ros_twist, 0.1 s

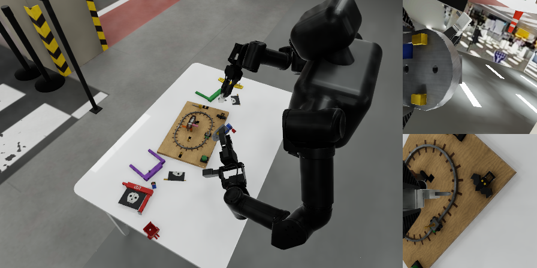R 433 -169 202, 15 35 -92, -80 59 9, 21. L 311 77 235, 58 -79 21, 23 41 88, 76. Camera 49 745 1082, 31 -55 -78, -87 -50 0

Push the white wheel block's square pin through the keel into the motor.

right_twist: {linear: {x: -0.033, y: 0.106, z: 0.082}, angular: {x: 0.30, y: -0.19, z: 0.09}}
right_gripper: {position: 0.000}
left_twist: {linear: {x: 0.013, y: -0.080, z: -0.026}, angular: {x: -0.20, y: 0.30, z: -0.06}}
left_gripper: {position: 0.035}
